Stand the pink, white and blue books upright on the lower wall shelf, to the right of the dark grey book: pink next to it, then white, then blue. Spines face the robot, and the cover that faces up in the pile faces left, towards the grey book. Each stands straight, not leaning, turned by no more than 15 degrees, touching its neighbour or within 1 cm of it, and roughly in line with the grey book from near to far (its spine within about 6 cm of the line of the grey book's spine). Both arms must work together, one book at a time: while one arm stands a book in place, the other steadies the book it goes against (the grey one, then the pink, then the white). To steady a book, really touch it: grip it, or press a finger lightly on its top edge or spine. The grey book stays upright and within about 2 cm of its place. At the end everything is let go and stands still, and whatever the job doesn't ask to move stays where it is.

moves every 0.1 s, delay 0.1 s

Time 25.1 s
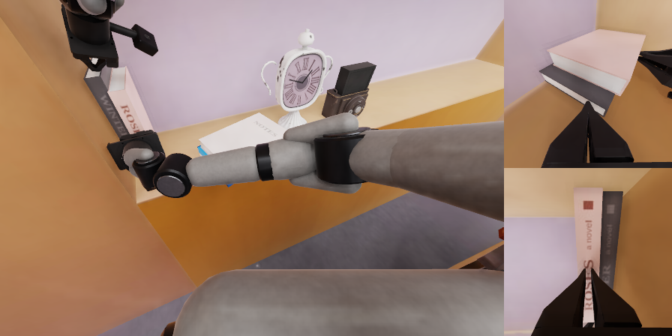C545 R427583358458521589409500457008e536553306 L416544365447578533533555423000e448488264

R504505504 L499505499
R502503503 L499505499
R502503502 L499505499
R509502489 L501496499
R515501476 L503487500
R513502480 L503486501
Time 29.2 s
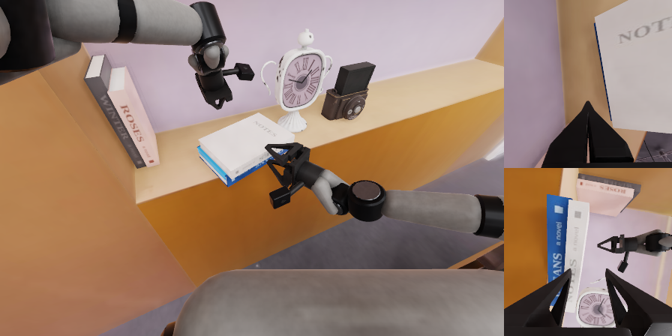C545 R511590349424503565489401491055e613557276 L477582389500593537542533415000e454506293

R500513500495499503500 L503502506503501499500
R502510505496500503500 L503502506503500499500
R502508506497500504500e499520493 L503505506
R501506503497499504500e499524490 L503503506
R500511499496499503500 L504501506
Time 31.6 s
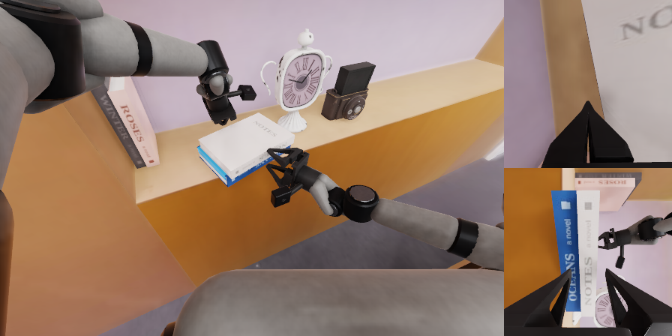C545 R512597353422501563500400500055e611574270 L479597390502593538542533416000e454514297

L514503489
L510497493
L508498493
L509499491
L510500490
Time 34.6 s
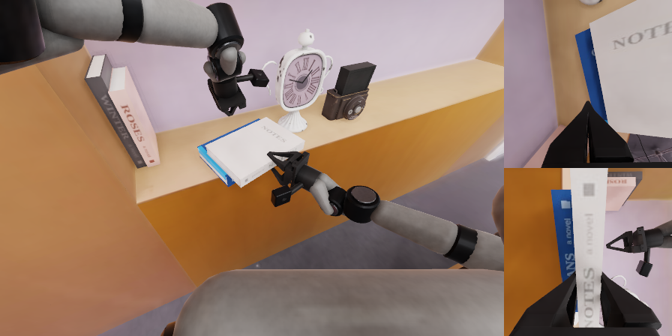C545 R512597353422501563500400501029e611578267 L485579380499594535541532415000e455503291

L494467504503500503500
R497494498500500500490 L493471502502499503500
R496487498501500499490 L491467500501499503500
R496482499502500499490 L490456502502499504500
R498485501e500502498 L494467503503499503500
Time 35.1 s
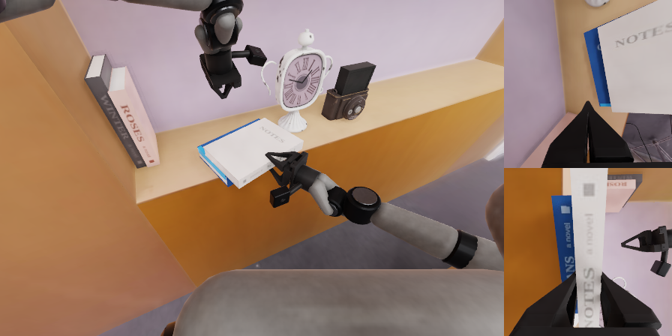C545 R511597351422503563498400502029e610580265 L482565380496594535540534415000e457497286

R492482499505501497490e499503499 L490471501503499503500
R484478495507502494490 L485470498501499504500
R479475493508501493490 L481462498501499505500
R480475494509501492490 L475464498503499505500
R482474496510502491490 L467473495502498506500
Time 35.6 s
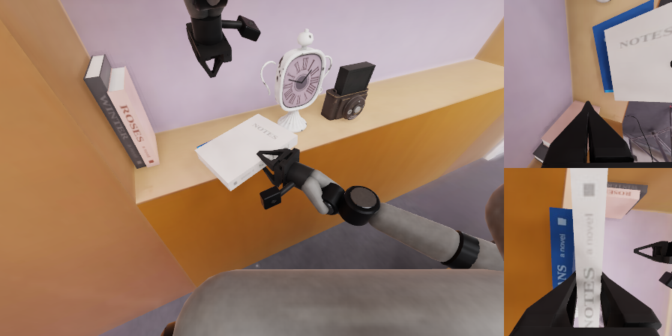C545 R505592348423509563486401497029e610580265 L476551379490593535540536415000e458491281

R481474496510502491490e497490515 L464479493501498506500
R481475496510502492490e496488518 L466486493501499505500
R482474497511502492490 L465489493502500505500
R483474498511503492490 L463494492501500505500
R489478499508501497490 L478494496
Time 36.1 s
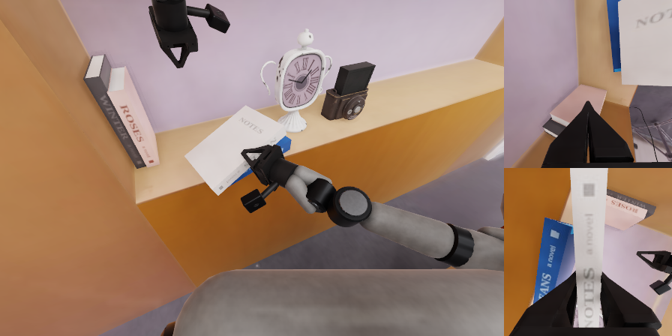C545 R496588345428517567465407486029e608577271 L457546375480592534539539417000e454488274

R489479499508501498490e496490515 L479494496502499502500
R485480497509502494490e494488518 L472494494501500504500
R481479496511501492490 L464496492501500505500
R489478502509501498490 L476494496501499503500
R489481501508501498490 L477493496502499503500
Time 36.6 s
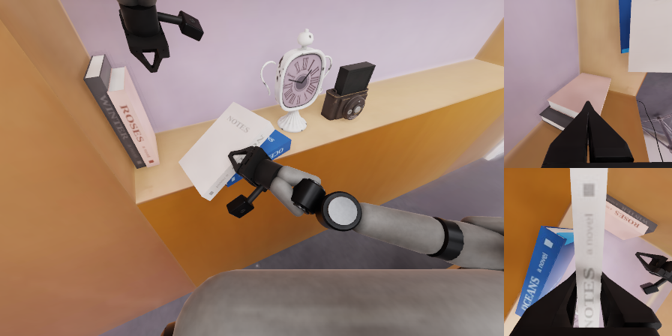C545 R489586341431522569453414479029e605575276 L443547371475591532539540417000e450488269

R486484499510502494490e490490518 L473495495501501504500
R482481496511502493490e488488522 L464496492501500505500
R488478501509501497490 L475495495501499503500
R485480502509501496490 L477493496502499503500
R480483500511502491490 L472494494501500504500
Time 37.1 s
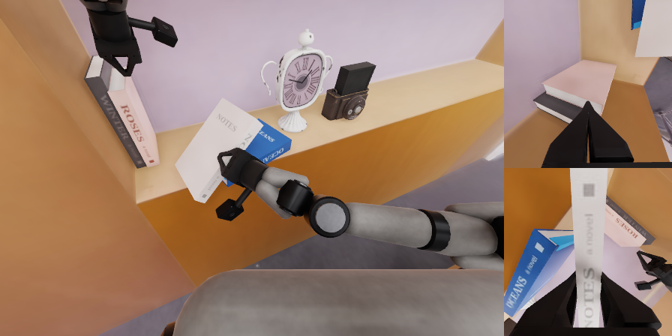C545 R484585340436525572441424473029e601573283 L431548367470590531538541417000e446489265

R480483498510501494490e484491520 L475495495501500504500
R478485500510500492490e481488523 L487502498
R475485504512502488490 L498507502
R469486505513502486490 L499509503
R467488504512501486490 L500511502
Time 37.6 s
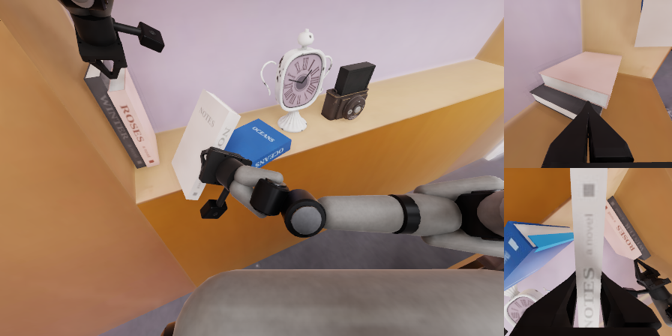C545 R473583340443526578426442465029e591569292 L424549366467589532536543417000e444490263

R467489506512501486490e463480527 L498509501
R467490507512502485490e461475526 L498508501
R466489509511502485490 L498505501
R467490509510501486490 L498504501
R478491506507500493490 L498504500
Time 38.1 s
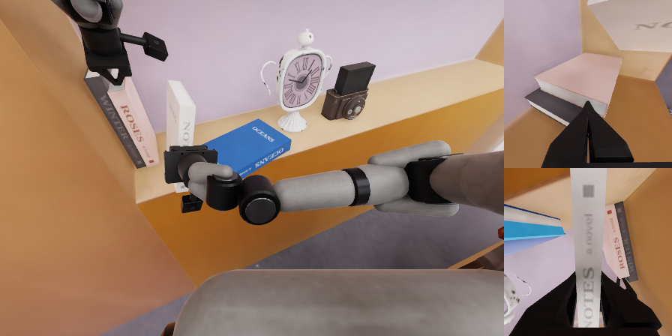C545 R458581343453526585412473460029e573562304 L424552366466588533535544417000e444490264

R482491507506501495490 L499504500
R482491508506502493490e476481509 L498504500
R481490508507501493490e475478509 L499504500
R484489505506500495490 L499504500
R489491503504500498490 L499504500
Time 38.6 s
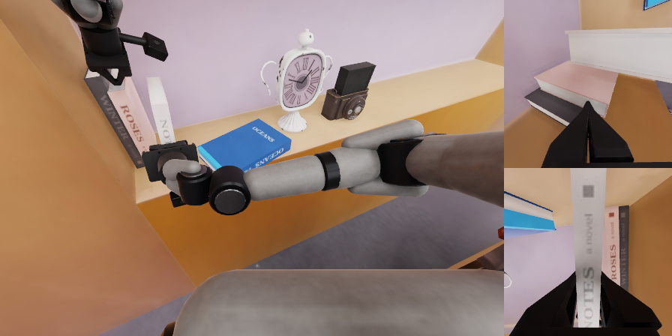C545 R450581346459526588409490460029e562556307 L424552366466588533535544417000e444490264

R489490502503500499490 L498504500
R490490504504500499490 L498504500
R490489504504500499490 L498504500
R491489504504500499490 L498504500
R491489504503500499490e489489502 L499504500
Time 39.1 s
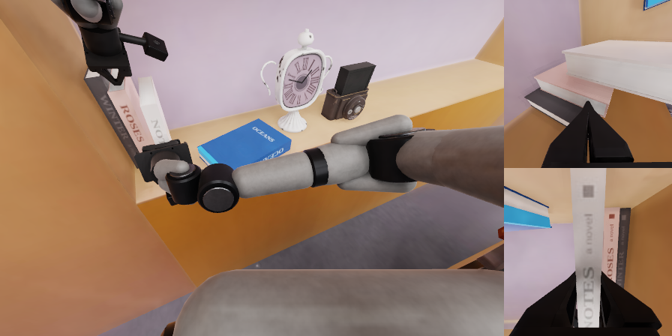C545 R447582347461525589408497460029e557554308 L424552366466588533535544417000e444490264

R491488504503500499490e489488502 L498504500
R491488503504500500490 L498504500
R493490501503500501490 L499504500
R495490500 L499504500
R496489500 L499504500
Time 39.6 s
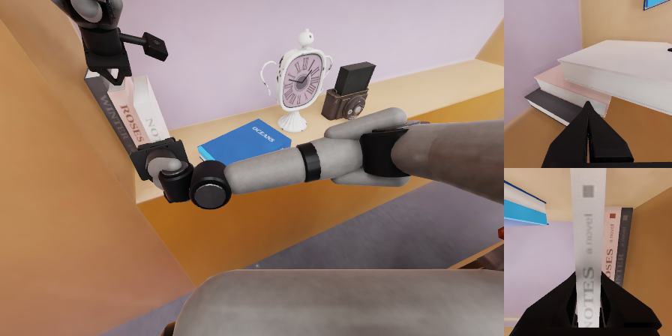C545 R445582349462525589408501461029e554552308 L424552366466588533535544417000e444490264

R496490500 L498504500
R496490500 L499504500
R496489500 L499504500
R496489500 L499504500
R496489500 L498504500
R488491508 L499504500
R481493516502498502490 L498504500
R479495519501497502490 L499504500
R482499518 L499504500
R484499514 L498504500
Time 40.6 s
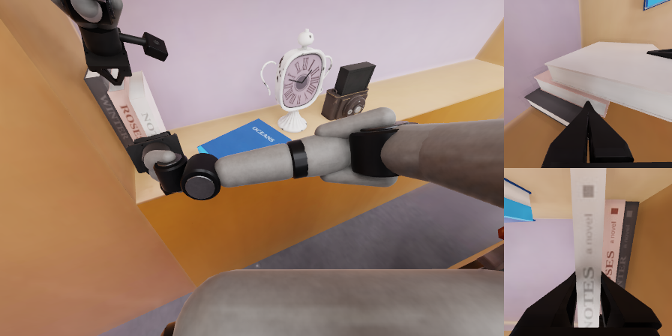C545 R440582355462523589408502460029e549552308 L424552366466588533535544417000e444490264

R486497512 L498504500
R491500508 L499504500
R494502505 L498504500
R496505503 L498504500
R498507502 L499504500
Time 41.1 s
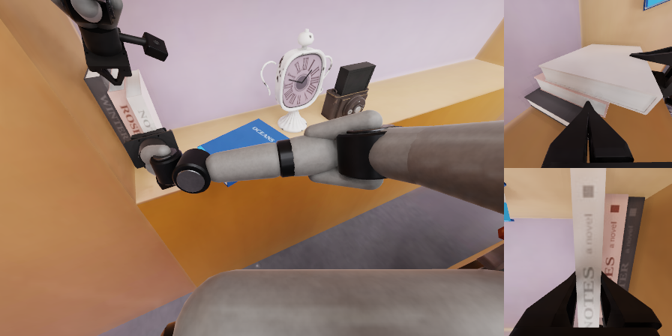C545 R436583360461523589409501459029e545553308 L424552366466588533535544417000e444490264

R499506500500499501516 L498504500
R500505500499499501516 L499504500
R499505500499499500514 L499504500
R500505500 L499504500
R501505500 L499504500
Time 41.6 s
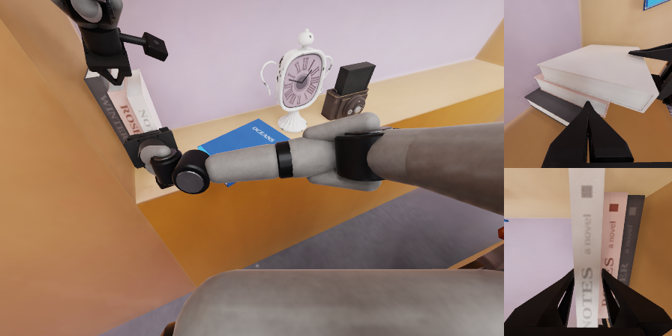C545 R435583360460522589409501459043e545554308 L424552366466588533535544417000e444490264

R501505500 L498504500
R501505500 L499504500
R501505500 L498504500
R501505500 L499504500
R504504489 L499504500
R508502480 L498504500
R510501477 L499504500
R511500480 L499504500
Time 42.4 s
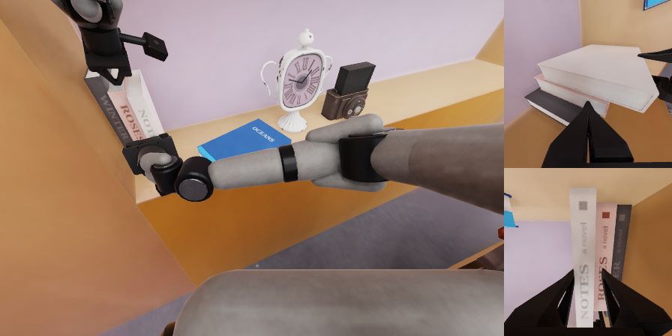C545 R437584354459523588409500458043e547554308 L424552366466588533535544417000e444490264

R510500490501501500467e507493501 L499504500
R508498500501501500467e505492501 L499504500
R506497505501501500481 L499504500
R504500504 L499504500
R499499507 L499504500
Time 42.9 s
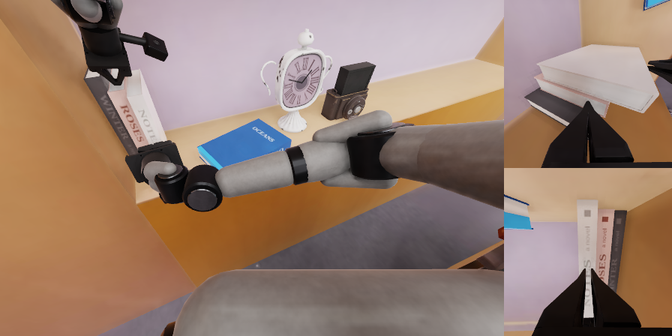C545 R440585350459522588409501458008e549553308 L424552366466588533535544417000e444490264

R495498513 L499504500
R494499518 L499504500
R492499515 L498504500
R493499514 L499504500
R495500513 L499504500
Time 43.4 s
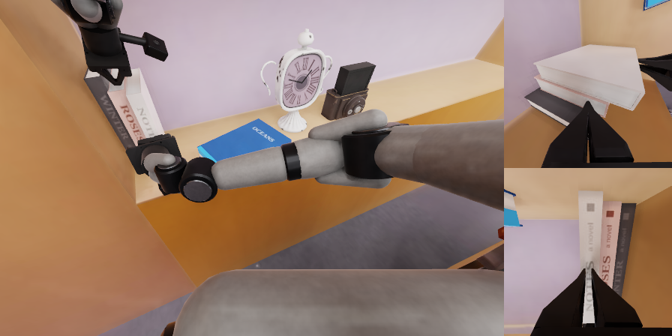C545 R437584356459521589409500458009e547552308 L424552366466588533535544417000e444490264

R496502510 L499504500
R498502506 L499504500
R499502506 L499504500
R499502507 L499504500
R498502508 L499504500
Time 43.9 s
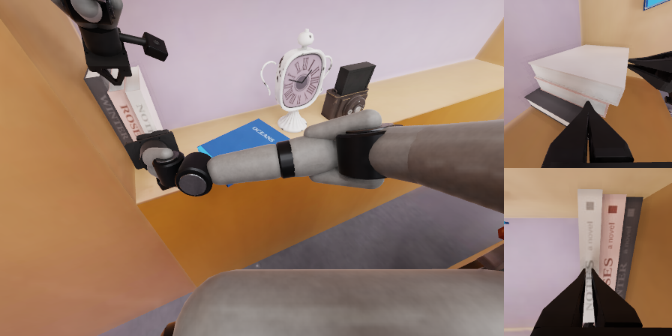C545 R435583360459521589409500458009e545552308 L424552366466588533535544417000e444490264

R498502508 L498504500
R499502507 L499504500
R500502506 L499504500
R500502504 L498504500
R501502503 L498504500
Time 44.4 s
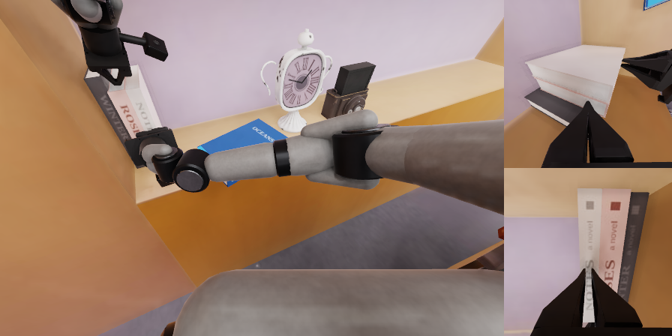C545 R434583362459521589409500458009e543552308 L424552366466588533535544417000e444490264

R501503503 L499504500
R501503503 L499504500
R501502503 L499504500
R502502502 L499504500
R502502502 L499504500
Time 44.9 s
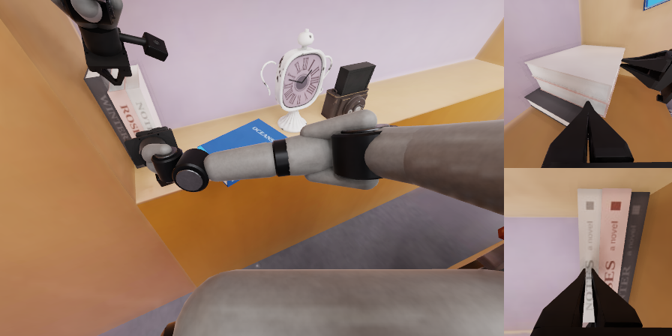C545 R434583362459521589409500458009e544552308 L424552366466588533535544417000e444490264

R501502502 L499504500
R501501501 L499504500
R501502502 L498504500
R501502501 L499504500
R501502502 L499504500
R501502502 L498504500
R501502502 L499504500
R502502502 L499504500
R502502502 L499504500
R501502502 L499504500
L498504500
R501502501 L498504500
R501502502 L499504500
R501502502 L499504500
R502502502 L498504500
R502502502 L499504500
R501501501 L499504500
L498504500
R507500487 L501496501
R513498474 L503489502
R510499478 L503489502
R518499486498501504508 L506486505
R528498485495501508508 L510483508502501499500
R529500483495500507505 L512481510
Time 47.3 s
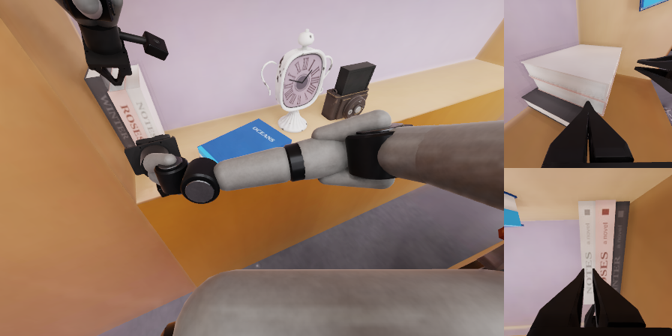C545 R439582352457522587410495457014e551553308 L425552366467589530536542417000e445490265

R532502489494500509512 L519485515503501498500
R536502491492500512511 L527490520502502497500
R528503494494500509506 L523494516501502498500
R528503494494500509512 L523500513500501497500
R531499490493498513512 L527500515501501495500
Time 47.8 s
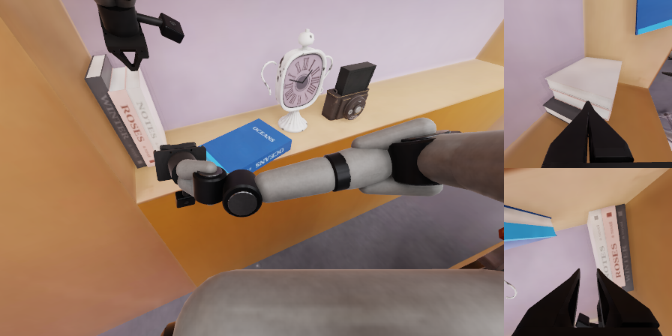C545 R454583346452525584413476458029e568555306 L434547373471590533536542417000e448490269

R526501492494498510506 L524498514502501496500
R529504495494500509511e529499490 L526501512502501496500
R532500490492499513511e533499486 L528502514502501494500
R526501491493499510507 L523500513503502496500
R529504496493500510512 L524500513503502496500
